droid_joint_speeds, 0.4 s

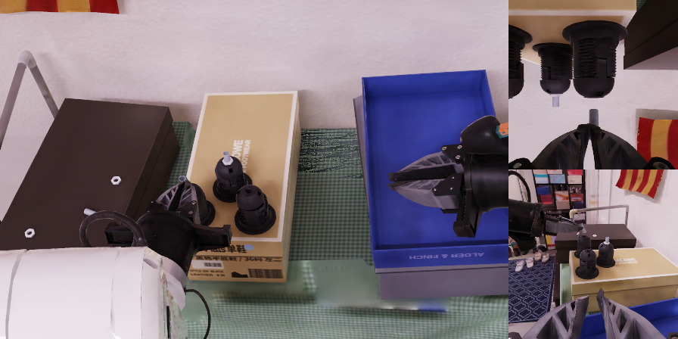R joints 7 -51 -15 -69 82 3 51, 552 -2 213, 17 93 -34, 98 -18 -1, 15. L joints -49 -91 103 -117 -11 54 19, 571 268 192, 97 1 -24, -1 100 1, 7. Camera -2 3 957, 61 18 -78, 11 -98 -14

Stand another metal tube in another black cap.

[0.00, 0.00, 0.00, 0.00, 0.00, 0.00, 0.00, 0.83, 0.00, 0.00, 0.00, 0.00, 0.00, 0.00, 0.00, 1.00]
